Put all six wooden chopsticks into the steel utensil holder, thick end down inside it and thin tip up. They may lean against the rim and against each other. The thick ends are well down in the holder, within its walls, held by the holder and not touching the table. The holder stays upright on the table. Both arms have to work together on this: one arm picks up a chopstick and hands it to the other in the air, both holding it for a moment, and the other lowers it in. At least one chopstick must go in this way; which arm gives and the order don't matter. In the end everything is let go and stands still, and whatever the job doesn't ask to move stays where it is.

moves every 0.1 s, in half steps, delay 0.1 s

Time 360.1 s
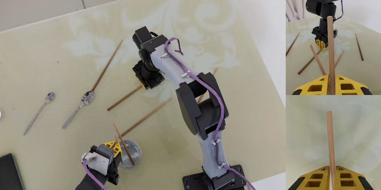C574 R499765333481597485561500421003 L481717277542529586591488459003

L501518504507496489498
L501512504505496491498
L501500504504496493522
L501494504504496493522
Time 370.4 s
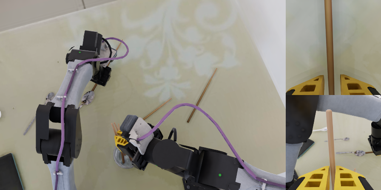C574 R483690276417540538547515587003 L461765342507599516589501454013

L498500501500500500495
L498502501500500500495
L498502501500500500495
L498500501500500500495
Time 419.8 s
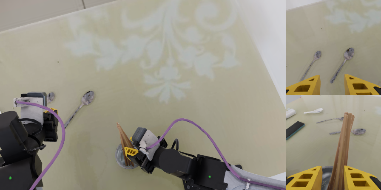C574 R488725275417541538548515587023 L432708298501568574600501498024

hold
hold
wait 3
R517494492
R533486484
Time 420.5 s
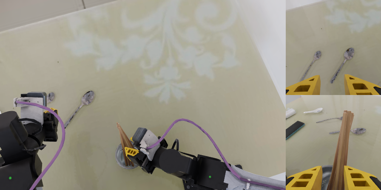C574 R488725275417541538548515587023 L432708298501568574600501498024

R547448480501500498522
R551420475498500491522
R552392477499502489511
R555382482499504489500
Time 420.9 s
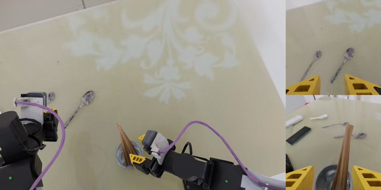C574 R493713271414535537545518588044 L432708298501568574600501498024

R548438492498506485500
R535490499499506481500
R524524504500506479500
R518522503500504484500
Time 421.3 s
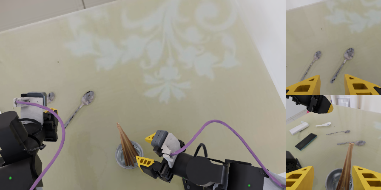C574 R498700269414535537545518587044 L432708298501567574600501498024

R512510503501504490500
R510504503502504492500
R508498502502504494500
R503494503
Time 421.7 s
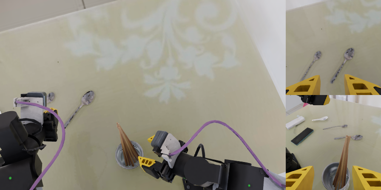C574 R500703269416540537547516587044 L432708298501567574600501498024

R501492504
hold
hold
hold
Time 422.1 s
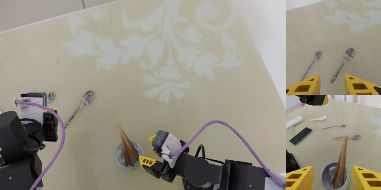C574 R500702270417541539548515587044 L432708298501567574600501498024

hold
hold
hold
hold
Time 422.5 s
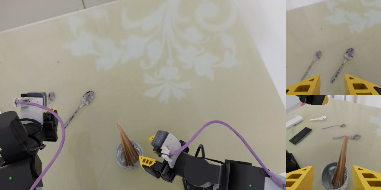C574 R500702270417541539548515587044 L432708298501567574600501498024

hold
hold
hold
hold
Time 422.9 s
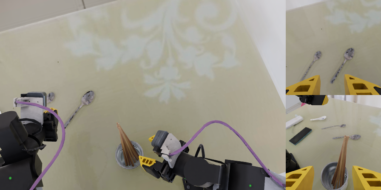C574 R500702270417541539548515587044 L432708298501567574600501498024

hold
hold
hold
hold
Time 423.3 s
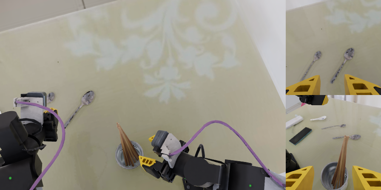C574 R500702270417541539548515587044 L432708298501567574600501498024

done
